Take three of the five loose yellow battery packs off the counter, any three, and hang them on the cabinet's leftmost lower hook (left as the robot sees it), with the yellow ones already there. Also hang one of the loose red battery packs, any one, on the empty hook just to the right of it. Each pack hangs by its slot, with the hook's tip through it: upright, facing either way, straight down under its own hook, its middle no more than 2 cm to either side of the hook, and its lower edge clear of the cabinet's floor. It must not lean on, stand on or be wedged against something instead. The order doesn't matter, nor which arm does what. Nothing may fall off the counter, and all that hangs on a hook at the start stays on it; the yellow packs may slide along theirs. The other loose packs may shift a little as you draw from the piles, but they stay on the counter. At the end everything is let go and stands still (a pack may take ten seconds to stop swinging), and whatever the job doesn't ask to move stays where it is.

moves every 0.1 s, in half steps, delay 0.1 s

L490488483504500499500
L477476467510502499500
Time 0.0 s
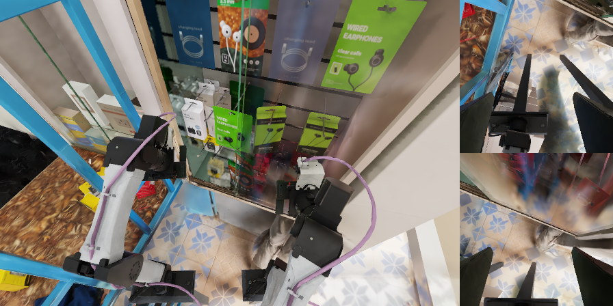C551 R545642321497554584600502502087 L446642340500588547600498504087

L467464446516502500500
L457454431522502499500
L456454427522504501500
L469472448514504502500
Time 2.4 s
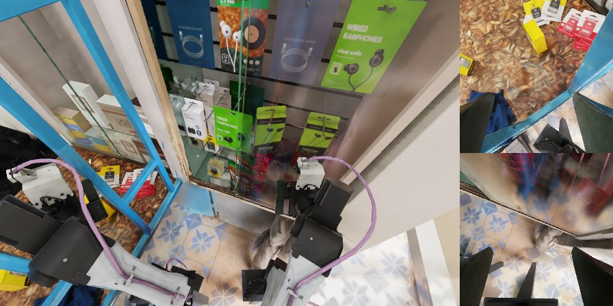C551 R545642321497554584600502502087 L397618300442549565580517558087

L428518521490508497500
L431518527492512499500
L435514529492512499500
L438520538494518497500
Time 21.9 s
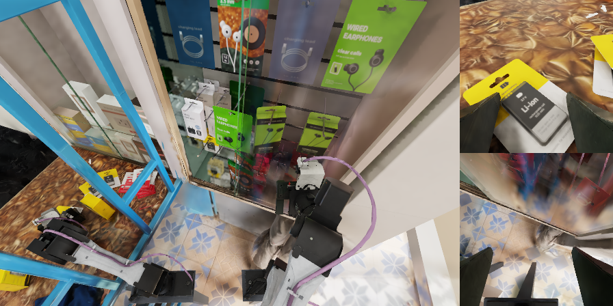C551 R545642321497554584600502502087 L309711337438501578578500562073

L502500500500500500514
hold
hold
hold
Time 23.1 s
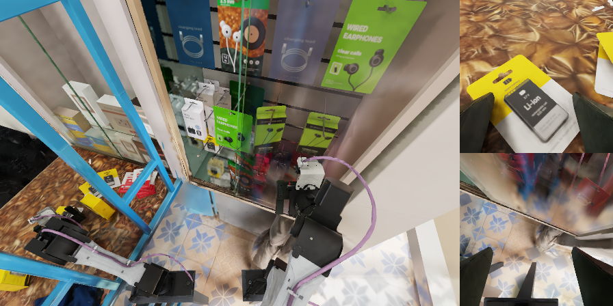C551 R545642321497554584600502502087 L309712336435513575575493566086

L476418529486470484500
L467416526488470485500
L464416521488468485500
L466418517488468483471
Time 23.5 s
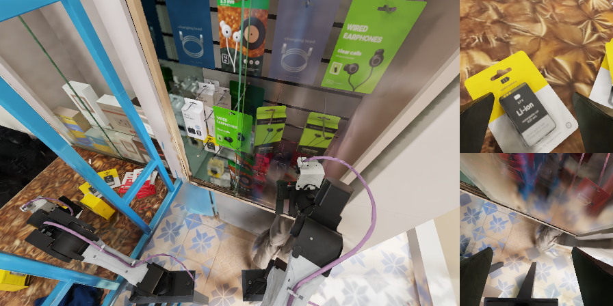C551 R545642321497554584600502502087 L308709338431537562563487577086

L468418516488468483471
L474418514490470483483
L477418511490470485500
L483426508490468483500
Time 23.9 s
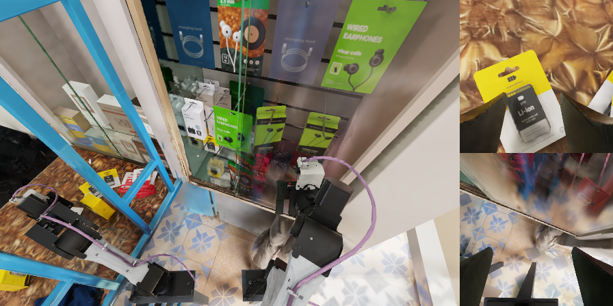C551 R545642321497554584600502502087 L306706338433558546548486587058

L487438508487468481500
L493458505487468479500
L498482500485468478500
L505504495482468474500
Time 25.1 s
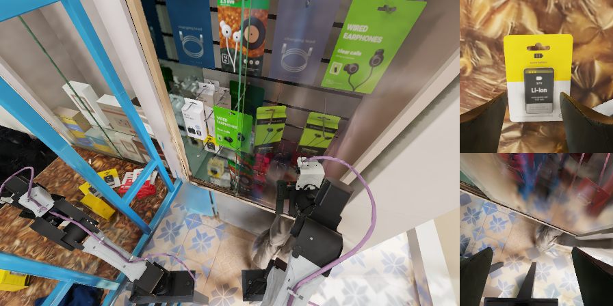C551 R545642321497554584600502502087 L307706332449585508510497599058

L502512514498498498500
L502514514498498498500
L502508514
L502502514
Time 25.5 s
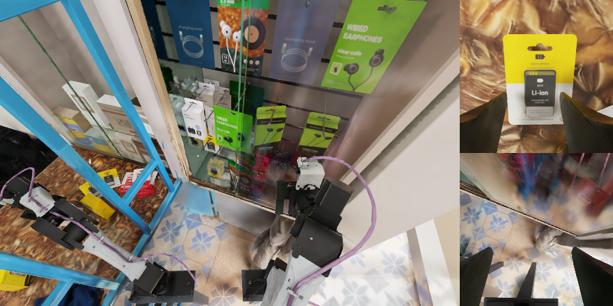C551 R545642321497554584600502502087 L307708332450586506508498600058

L502496514
L502494514
L502496514
L502496514
L504498512
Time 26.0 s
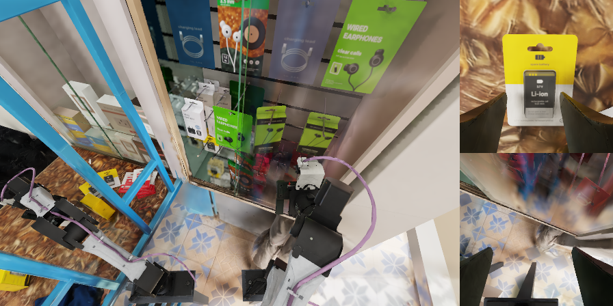C551 R545642321497554584600502502087 L307709333450586506508498600058

L503500508
hold
hold
hold
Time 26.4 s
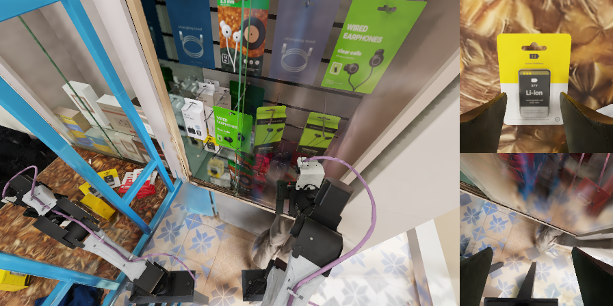C551 R545642321497554584600502502087 L307708334450586506508499600058

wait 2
L502510500500500498500
L502518500497500494500
L504524499497500494500
L502524502
L500520502
L498520502
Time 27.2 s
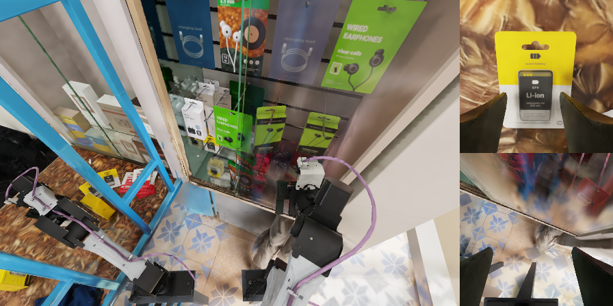C551 R545642321497554584600502502087 L308711334452588504508500600058

L500526500
L504528497
L508526497
L509524495
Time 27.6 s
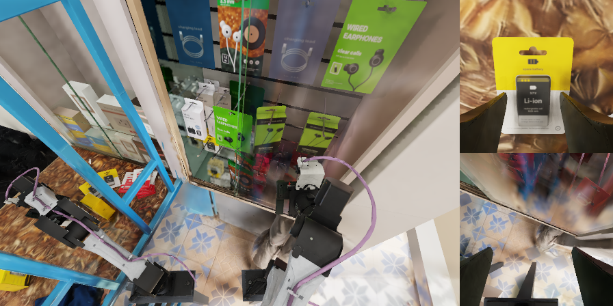C551 R545642321497554584600502502087 L307712334450587505508499600058

L508522497
L507522495
L507520495
L508516497
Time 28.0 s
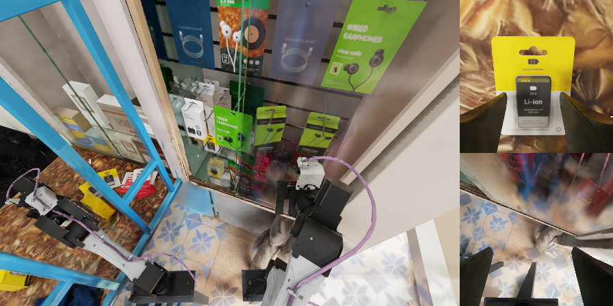C551 R545642321497554584600502502087 L307713334451587505508499600058

L504510497
hold
hold
hold
L502502500500500498460
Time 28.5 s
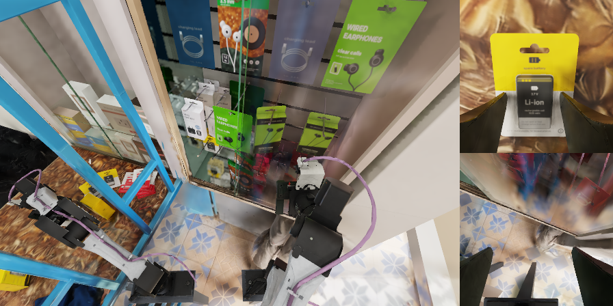C551 R545642321497554584600502502087 L307715334452587504508500600058

L502502500500500498460
L502502498500500498460
L502502498500500498463
L502502498500500498463
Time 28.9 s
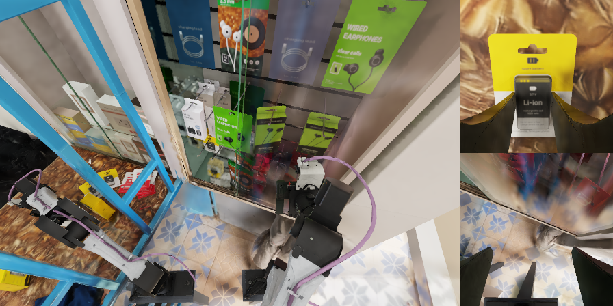C551 R545642321497554584600502502087 L307715334451587505508499600038

L502502498500500498463
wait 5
L500494502501500504490
L500488502501500508490
L504478499502500516490
L504466497501500522490
L520438481499500526490
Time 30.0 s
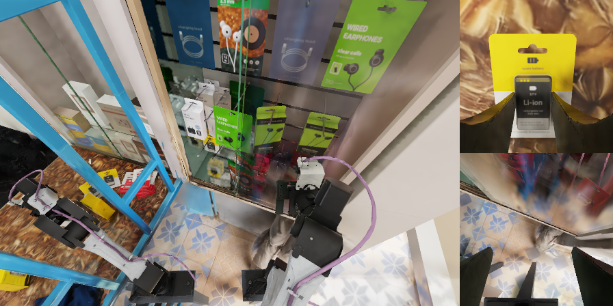C551 R545642321497554584600502502087 L307714334448585505508499600038

L534408463497502527490
L555386442495504521490
L554358436495506523490
L560346434497508523490
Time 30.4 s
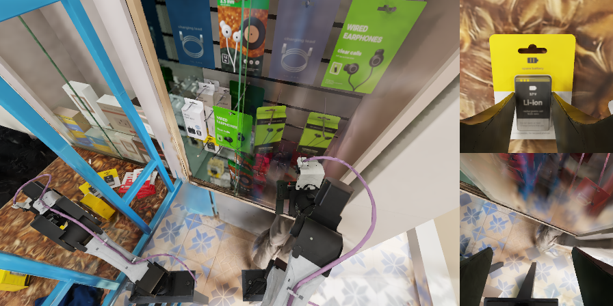C551 R545642321497554584600502502087 L317711328446584503509502600038

L568354433496510519490
L570382436496508513490
L563406445495506511490
L561420454497506508490
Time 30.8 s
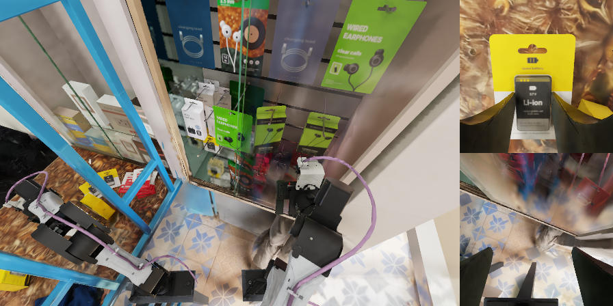C551 R545642321497554584600502502087 L330694319443582504514505599038

L540436467497506510490
L543434470499506510490
L552436469499508510490
L568432465499508508490
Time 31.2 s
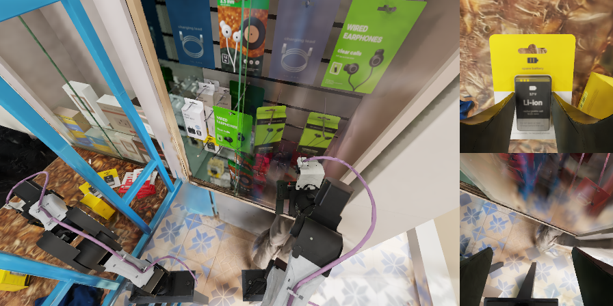C551 R545642321497554584600502502087 L339689313445584503516507598038

L545436476502506512490
L546438480504508512490
L560446478501510508490
L575444474501512506490
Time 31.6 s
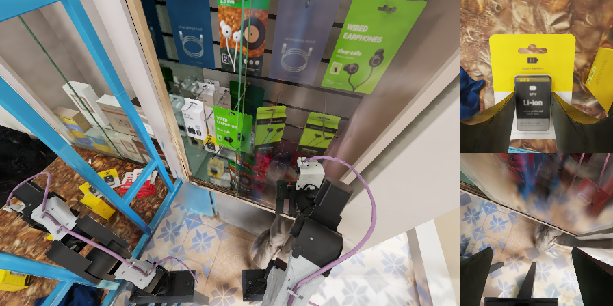C551 R545642321497554584600502502087 L348683308446584502518509598038

L553446487504510512490
L553448489504510512490
L564456484503512508490
L578456478501512508490
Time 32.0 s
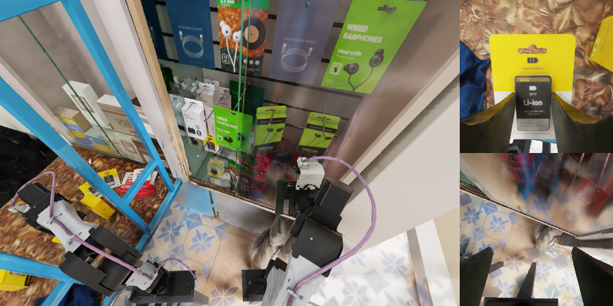C551 R545642321497554584600502502087 L358678305447585504522509597038

L553456485504510512490
L553458487506512511490
L564466482503512508490
L580464478503514506490
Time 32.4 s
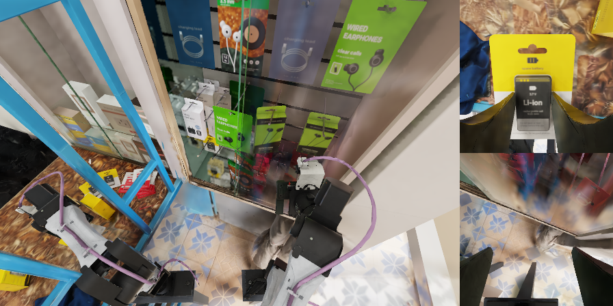C551 R545642321497554584600502502087 L369674301448585505526510596038

L555466487505512509490
L553468487508512511490
L566476483505514507490
L580474479505518507490
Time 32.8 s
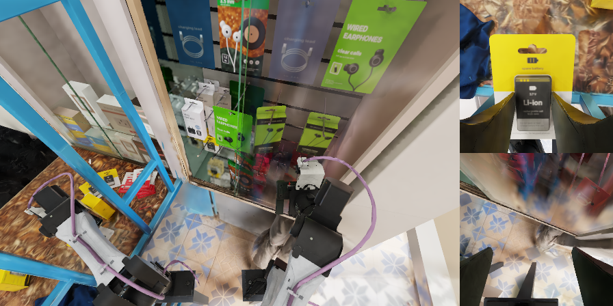C551 R545642321497554584600502502087 L379671298449585508531510595038

L555474487507514509490
L555478487507514509490
L565484486507516505490
L578484482507518505490
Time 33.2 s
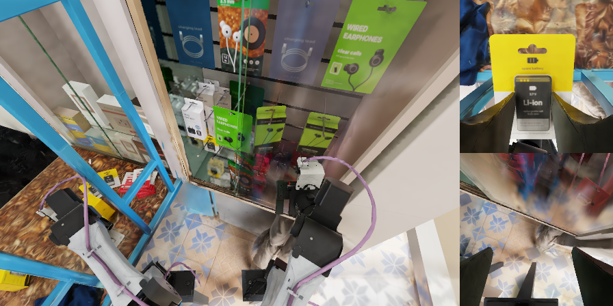C551 R545642321497554584600502502087 L391668295450586512538509592038

L578482482513522508490
L578486482515522506490
L569488485515520506490
L566494493516524502490
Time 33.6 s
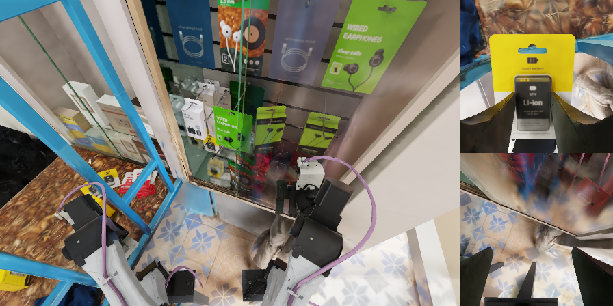C551 R545642321497554584600502502087 L405665291451585521551507586038

L568496495518528502490
L567498503522532499490
L560498512524532497490
L553500523524532495490
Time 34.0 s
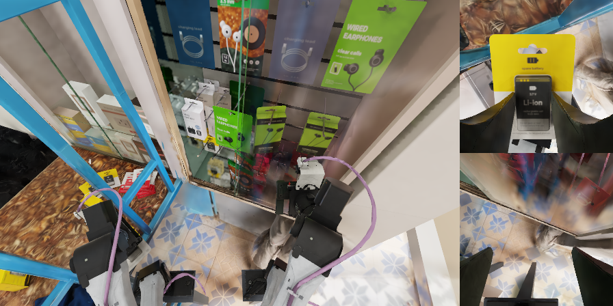C551 R545642321497554584600502502087 L416665291459584535567502574038

L553500531526536495490
L552500540528536494490
L548498546532536496490
L546498559536532495490
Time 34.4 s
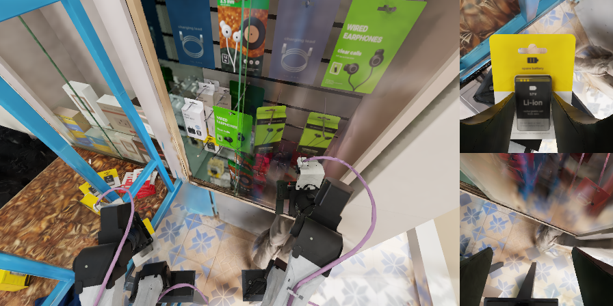C551 R545642321497554584600502502087 L425666297473582550583494555038

L541498565536530497490
L524498543526518501490
L522498544525516503490
L524496559529516504490
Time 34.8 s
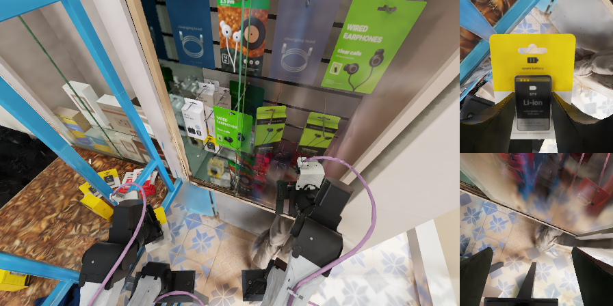C551 R545642321497554584600502502087 L433667308485574565592486537038

L525496569531516506490
L525502569529514508490
L524504574528514511490
L524506574526514513490
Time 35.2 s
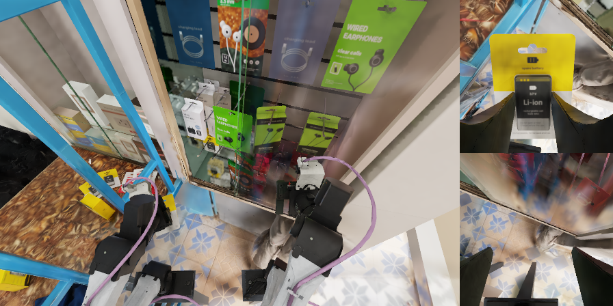C551 R545642321497554584600502502087 L438667319491564577595482526038

L512504547518508512490
L512502547520508514490
L518496560528508513490
L523500572530510514490
